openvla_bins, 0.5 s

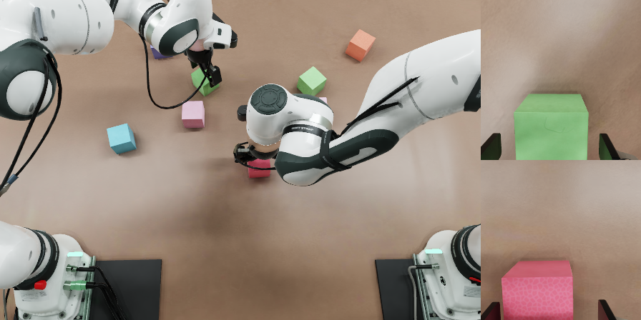R 61 6 1039, 2 34 94, 100 -8 1, 89. L -113 -259 1143, 0 36 93, 64 71 -28, 89. Camera 1029, -1 -35 -94

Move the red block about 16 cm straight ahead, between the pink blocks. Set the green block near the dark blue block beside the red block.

128 131 134 128 128 128 255 128 131 135 128 128 128 254
